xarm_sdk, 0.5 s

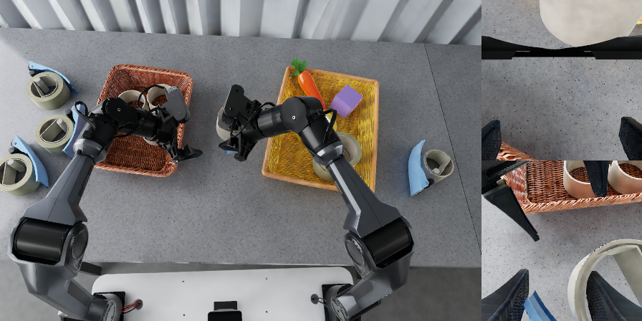R 360 -13 179, 17 62 -77, 96 -29 -2, 44. L 394 81 121, 21 -62 -76, -94 -34 1, 96. Camera -2 -1 868, 40 -5 -92, -4 -100 4
right.set_servo_cartesian([359.9, -12.5, 179.2, -178.6, -39.9, 72.4])
right.set_gripper_position(374)
left.set_servo_cartesian([393.6, 80.9, 121.3, 179.2, -40.9, -69.9])
left.set_gripper_position(818)

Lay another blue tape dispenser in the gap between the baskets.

right.set_servo_cartesian([358.7, 6.1, 190.5, -174.8, -44.7, 70.3])
right.set_gripper_position(279)
left.set_servo_cartesian([392.0, 76.7, 128.9, 179.6, -42.2, -70.4])
left.set_gripper_position(822)
